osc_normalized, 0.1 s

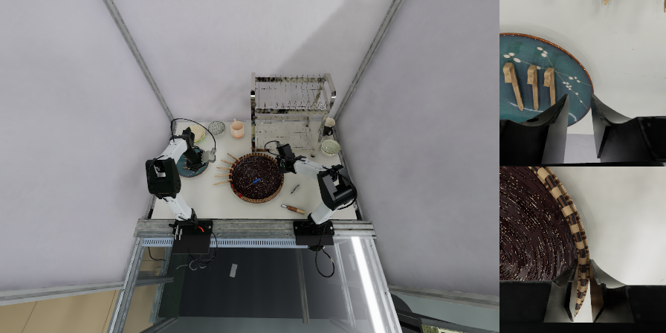R 327 -169 46, 52 10 -85, 21 -98 1, 14. L 315 323 84, 1 -21 -98, -99 -16 2, 27. Camera -190 -4 979, 50 2 -87, 1 -100 -2

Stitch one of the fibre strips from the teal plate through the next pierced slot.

[0.000, 0.000, -0.002, 0.000, 0.000, 0.000, 1.00, 0.024, 0.027, 0.002, 0.000, -0.002, -0.006, 0.38]
